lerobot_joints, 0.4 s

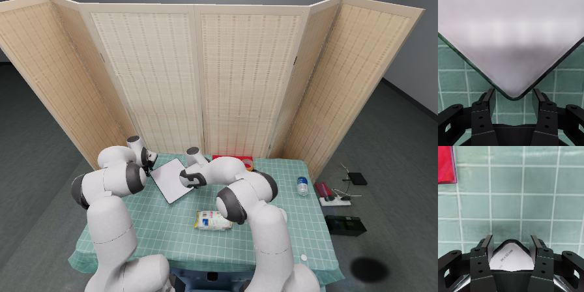R joints 23 39 12 -99 -11 137 88, 555 129 56, 1 0 -100, -100 3 -1, 44. L joints 20 34 0 -104 0 140 68, 619 478 66, 3 2 -100, -100 4 -3, 44. Camera -61 -51 1063, 69 4 -72, 7 -100 0
{"right_j1.pos": 23.4, "right_j2.pos": 38.6, "right_j3.pos": 11.8, "right_j4.pos": -99.0, "right_j5.pos": -10.9, "right_j6.pos": 137.0, "right_j7.pos": 87.7, "right_grip.pos": 51, "left_j1.pos": 19.8, "left_j2.pos": 34.5, "left_j3.pos": 0.2, "left_j4.pos": -103.8, "left_j5.pos": 0.1, "left_j6.pos": 140.4, "left_j7.pos": 67.7, "left_grip.pos": 51}

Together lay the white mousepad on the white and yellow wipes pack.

{"right_j1.pos": 22.5, "right_j2.pos": 34.0, "right_j3.pos": 14.3, "right_j4.pos": -99.2, "right_j5.pos": -7.4, "right_j6.pos": 133.8, "right_j7.pos": 87.1, "right_grip.pos": 52, "left_j1.pos": 19.9, "left_j2.pos": 28.5, "left_j3.pos": -1.5, "left_j4.pos": -106.9, "left_j5.pos": -2.3, "left_j6.pos": 134.8, "left_j7.pos": 67.4, "left_grip.pos": 52}
